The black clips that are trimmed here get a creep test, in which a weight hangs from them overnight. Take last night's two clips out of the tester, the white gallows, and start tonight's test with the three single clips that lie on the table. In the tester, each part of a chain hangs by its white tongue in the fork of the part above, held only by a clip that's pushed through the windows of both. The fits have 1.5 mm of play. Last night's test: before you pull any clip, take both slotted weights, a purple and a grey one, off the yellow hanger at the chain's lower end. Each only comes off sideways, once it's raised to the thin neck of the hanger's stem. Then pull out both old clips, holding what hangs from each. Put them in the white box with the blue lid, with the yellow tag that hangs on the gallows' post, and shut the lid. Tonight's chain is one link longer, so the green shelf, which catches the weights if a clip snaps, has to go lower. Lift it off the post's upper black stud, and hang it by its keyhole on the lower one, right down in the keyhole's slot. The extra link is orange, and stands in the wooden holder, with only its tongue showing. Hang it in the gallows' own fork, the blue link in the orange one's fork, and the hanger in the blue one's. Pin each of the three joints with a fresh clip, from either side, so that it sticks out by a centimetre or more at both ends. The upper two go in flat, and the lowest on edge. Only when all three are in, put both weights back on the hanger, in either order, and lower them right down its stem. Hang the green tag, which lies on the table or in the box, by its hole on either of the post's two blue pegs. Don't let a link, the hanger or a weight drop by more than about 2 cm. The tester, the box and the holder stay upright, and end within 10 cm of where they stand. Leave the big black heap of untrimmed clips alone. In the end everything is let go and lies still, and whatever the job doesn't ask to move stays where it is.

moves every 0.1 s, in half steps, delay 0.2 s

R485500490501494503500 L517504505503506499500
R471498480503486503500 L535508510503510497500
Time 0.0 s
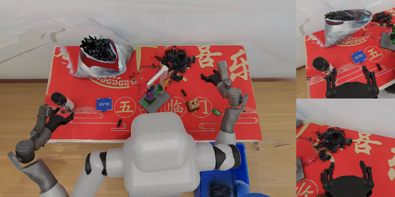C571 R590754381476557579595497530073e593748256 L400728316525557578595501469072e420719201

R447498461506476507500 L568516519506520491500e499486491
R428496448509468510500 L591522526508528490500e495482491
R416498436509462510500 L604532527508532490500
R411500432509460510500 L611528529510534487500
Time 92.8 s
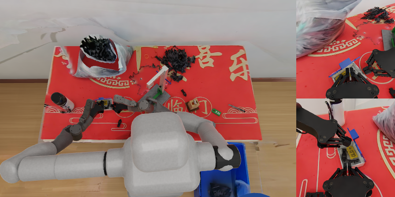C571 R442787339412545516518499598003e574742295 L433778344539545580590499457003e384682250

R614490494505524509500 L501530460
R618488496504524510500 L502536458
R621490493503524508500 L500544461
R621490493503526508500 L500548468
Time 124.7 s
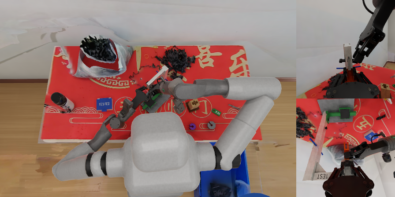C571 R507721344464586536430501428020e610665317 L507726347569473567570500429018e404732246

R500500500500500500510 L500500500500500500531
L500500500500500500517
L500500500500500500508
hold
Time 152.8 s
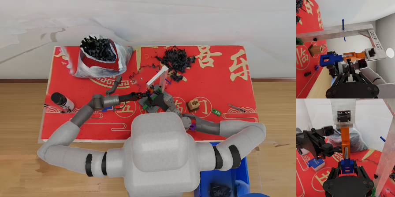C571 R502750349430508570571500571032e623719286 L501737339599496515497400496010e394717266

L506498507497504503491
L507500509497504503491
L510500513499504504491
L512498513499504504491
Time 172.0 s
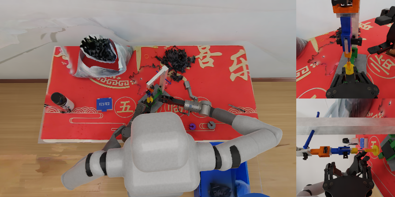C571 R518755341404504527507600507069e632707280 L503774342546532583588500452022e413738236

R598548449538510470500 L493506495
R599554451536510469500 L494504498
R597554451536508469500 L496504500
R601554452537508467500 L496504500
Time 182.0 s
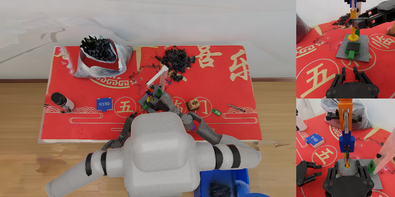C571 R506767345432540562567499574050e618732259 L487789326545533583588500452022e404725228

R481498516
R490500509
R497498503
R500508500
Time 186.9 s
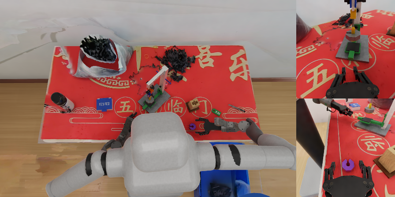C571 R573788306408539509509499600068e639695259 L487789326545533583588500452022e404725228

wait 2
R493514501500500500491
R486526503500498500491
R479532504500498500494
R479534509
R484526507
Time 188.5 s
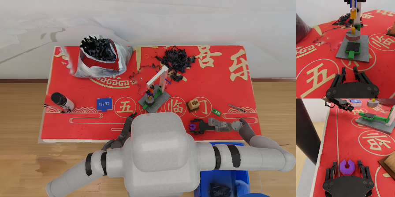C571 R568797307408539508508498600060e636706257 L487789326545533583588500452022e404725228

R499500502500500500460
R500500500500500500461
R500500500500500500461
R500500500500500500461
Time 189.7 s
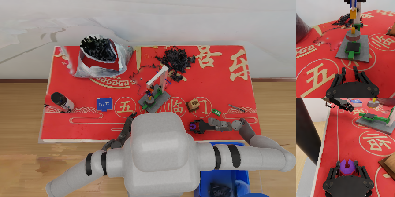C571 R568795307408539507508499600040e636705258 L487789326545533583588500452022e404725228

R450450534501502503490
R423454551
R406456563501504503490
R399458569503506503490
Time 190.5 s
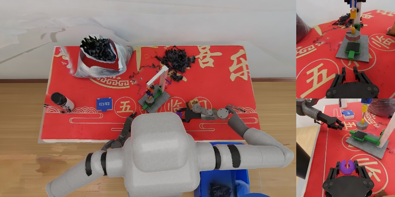C571 R542781324409540511513500599040e635708261 L487789326545533583588500452022e404725228

R397452562503506503490e456572523
R399448565503506503490
R416456554504506501490
R428460544504504501490
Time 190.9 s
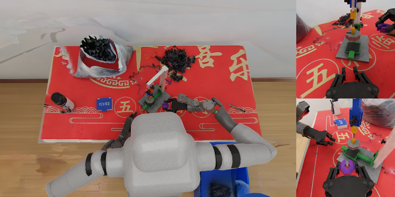C571 R522773337410540516518500598040e628721266 L487789326545533583588500452022e404725228

R452474528
R469478518
R487490510
R496496505
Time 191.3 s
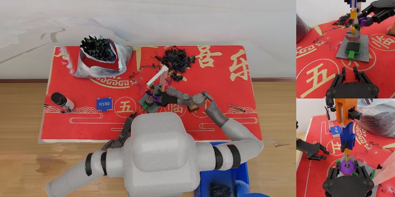C571 R510768345410539519520499598040e621728272 L487789326545533583588500452022e404725228

hold
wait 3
R488498502
R477498504
R468498504
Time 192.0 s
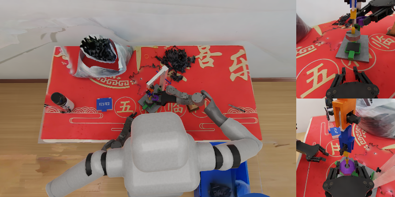C571 R508767346410539519520499598040e620729273 L487789326545533583588500452022e404725228

R467500508
R471498508
R478498506
R488498502
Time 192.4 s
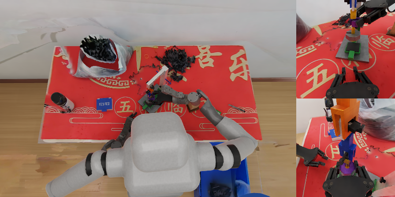C571 R503767347410539519520499598040e617731275 L487789326545533583588500452022e404725228

hold
R500508500
R500516500
R500520500
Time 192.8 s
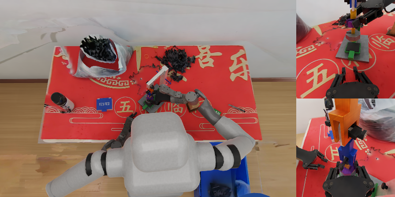C571 R500767347410539519520499598040e615733276 L487789326545533583588500452022e404725228

R500520500
R498522499
R499522497
R499516497
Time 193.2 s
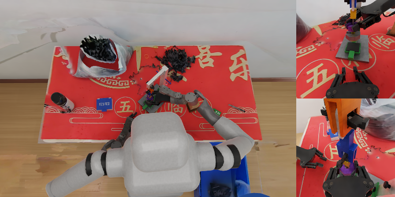C571 R501771348410539519520498598040e614733276 L487789326545533583588500452022e404725228

R500512500
R500506500
hold
hold
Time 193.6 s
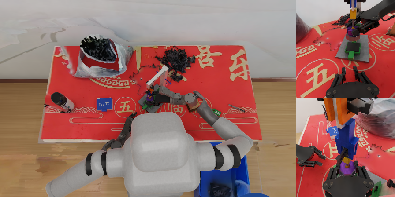C571 R500774348410539519520499598040e613734276 L487789326545533583588500452022e404725228

hold
R501500498500500500520
R501500498500500500520
R501500498498500499518
hold
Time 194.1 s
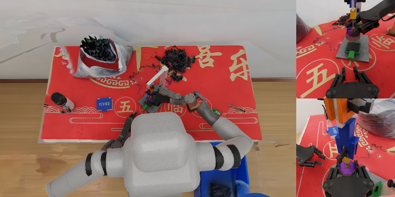C571 R500774348410539519520499598048e613734276 L487789326545533583588500452022e404725228

hold
hold
hold
hold
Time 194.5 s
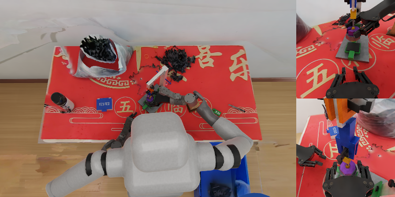C571 R500774347410539519520499598059e614734276 L487789326545533583588500452022e404725228

hold
R518498499
R534496496502500501500
R565496489501502498500
R587496481498504495500
R607500480496506488500
R614504479495506485500
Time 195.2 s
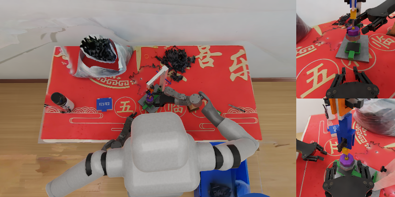C571 R510773346410540519521499598059e620729273 L487789326545533583588500452022e404725228

R617506482494508483500
R619506483493508480500e549420464
R618504485493508480500e543414468
R618504485492510482500
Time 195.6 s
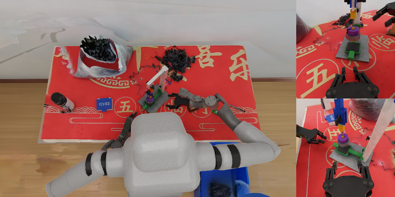C571 R533773343416550522526500597059e632714266 L487789326545533583588500452022e404725228

R617506482493510480500
R620510479492510477500
R618514474492510477500
R619520472490510477500
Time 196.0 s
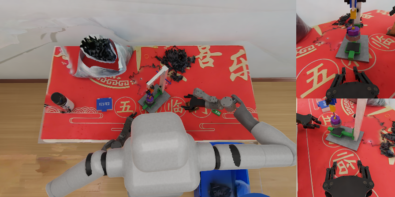C571 R556772340425561526534501594059e639691263 L487789326545533583588500452022e404725228

R621530467488510476500
R624530470489512478500
R623528474491512479500
R623528478491512479500
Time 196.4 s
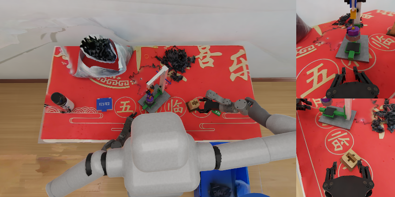C571 R580775336436572527541502591059e638664272 L487789326545533583588500452022e404725228

R617534478493514480500
R614538479493514480500
R590538480493512484500e509516484
R571536483494510487500e512524481
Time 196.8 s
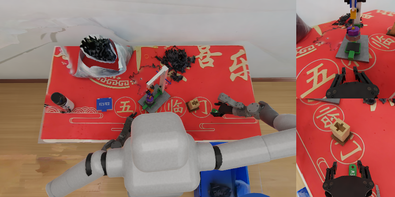C571 R603782331450582528550501587059e636657274 L487789326545533583588500452022e404725228

R542526493499508493500
R527518498500504496500
R512512496
R505506498
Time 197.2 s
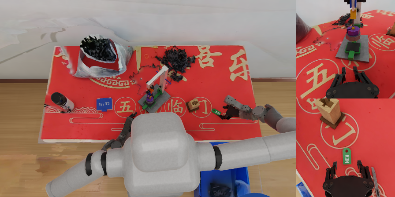C571 R616788329458586528555499584059e637660272 L487789326545533583588500452022e404725228

hold
hold
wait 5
R497510501500500500487
R495520502500500500487
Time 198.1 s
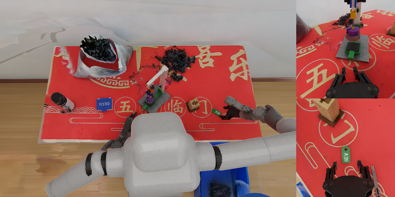C571 R617789328459587528555499584059e638661271 L487789326545533583588500452022e404725228

R492530503500502500491
R491536505
R492532503
R494524504
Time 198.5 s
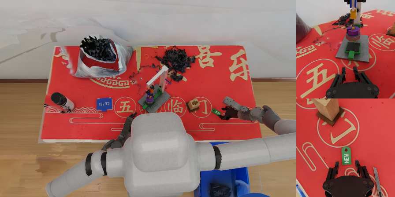C571 R616793328459587528555499583047e639666270 L487789326545533583588500452022e404725228

R497516503
R497510503
R497508501
R497506501
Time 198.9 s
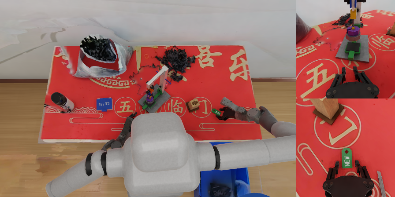C571 R615798329459587528555499583047e640672268 L487789326545533583588500452022e404725228

hold
hold
hold
hold
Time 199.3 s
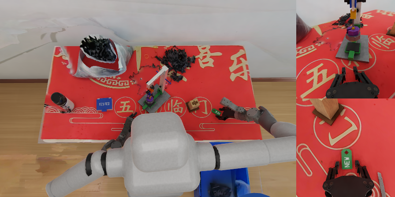C571 R615798329459587528555499583047e640673268 L487789326545533583588500452022e404725228

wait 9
R501502498500500500460
R501502498500500500460
R503502499500500500467
R502502501500500500472
R500502500500500500472
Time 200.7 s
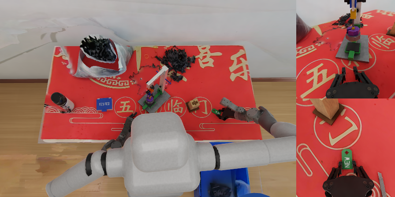C571 R614799329459587528555499583029e640673268 L487789326545533583588500452022e404725228

R501502498500500500472
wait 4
R501488498
R500474500
R496460505502498501490
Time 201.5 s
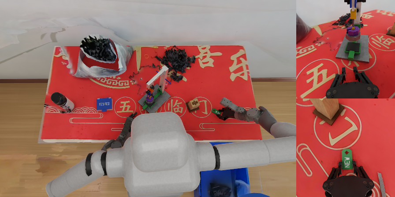C571 R615799329459587528555499583029e640672268 L487789326545533583588500452022e404725228

R491456507505498504490
R465448516514498519490
R442442526521498532490
R420442533527500541490
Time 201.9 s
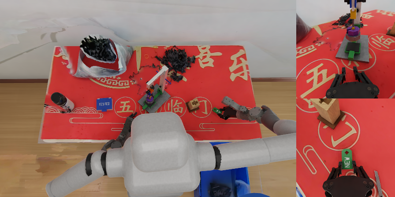C571 R613791330455584531555499584029e639666270 L487789326545533583588500452022e404725228

R405444537532502545490
R393446535534504548490
R392446534534504548490
R392444534534506548490
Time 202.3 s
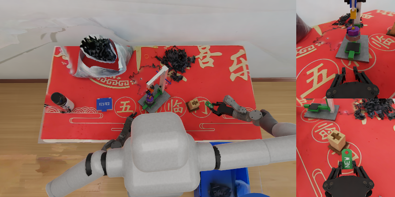C571 R596779337434559546555498583029e640671268 L487789326545533583588500452022e404725228

R393440535535506546490
R396436534536506545490
R398434534538508545490
R400432533537510547490
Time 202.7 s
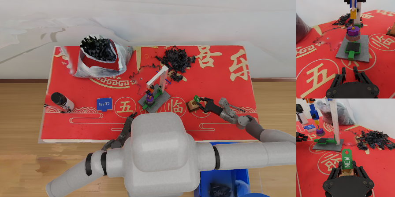C571 R574768343422521558559497581029e640689263 L487789326545533583588500452022e404725228

R401432531535510546490
R402430530534512544490
R405430528532512543490e412634473
R422440523527510535490e409614474
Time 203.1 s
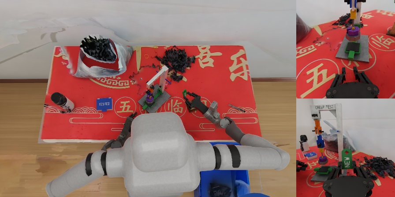C571 R553755348425481563565497576029e632713258 L487789326545533583588500452022e404725228

R442452520521512528490
R466468514514508519490
R478476511510504513490
R491488507507502505490e475520492
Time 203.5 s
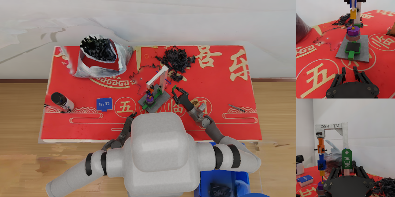C571 R537745351437454562570499571029e617734254 L487789326545533583588500452022e404725228

R497494503e485512490
R506498502
R504498501
hold
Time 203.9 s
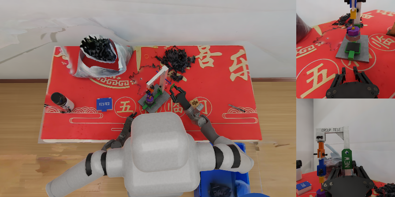C571 R535743352439450561571499570029e612738254 L487789326545533583588500452022e404725228

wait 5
R495500507
R490504513
R488504514
R487502512e472518495
R487500512e470520490
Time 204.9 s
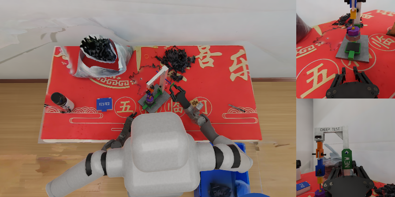C571 R534743354439450561572499570029e610739255 L487789326545533583588500452022e404725228

R491502512
R493500506
hold
hold
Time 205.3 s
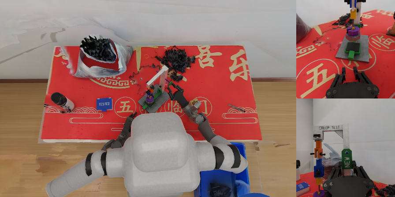C571 R532743356439450561571499570029e606741254 L487789326545533583588500452022e404725228

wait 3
R493502508
R486502514501500503490
R486504514
R488504513
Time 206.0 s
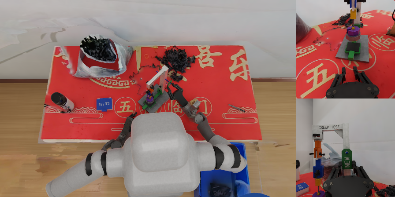C571 R531743357439449561572499570029e605742255 L487789326545533583588500452022e404725228

R495502507e479510498
Re483508493
hold
hold
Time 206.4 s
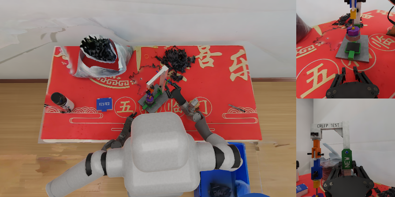C571 R529744359440448561571499570029e602744256 L487789326545533583588500452022e404725228

hold
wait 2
R500500500500500500516 L485488494500500500540
R500500500500500500516 L472476489501502498540
R500500500500500500514 L445454480503506499536
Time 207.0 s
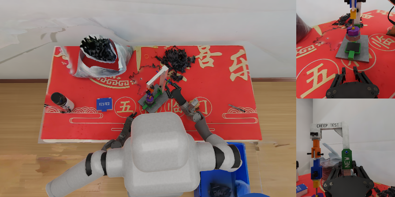C571 R529744359440449561571499570029e601744256 L487789326545533583588500452028e402723228

L426438470504508500517
R512502487e491502479 L430442470504508500506
R525504476e496498466 L442452472500506500500
R543508463 L462468482
